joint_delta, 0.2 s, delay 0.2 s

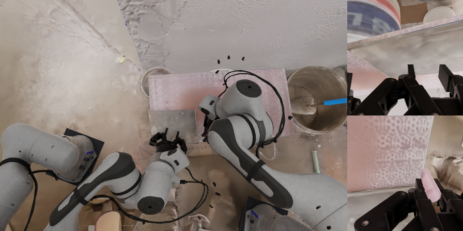R joints -16 -3 67 -125 23 111 -77, 241 -55 362, -35 5 -94, -85 -45 29, 18. L joints -2 -68 -80 -150 -36 134 -55, 208 77 360, 66 5 -75, -7 100 0, 42. Camera 120 71 1242, 18 3 -98, 34 -94 4

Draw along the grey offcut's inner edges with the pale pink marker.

R504498496499508501500482 L500500500500497500500501
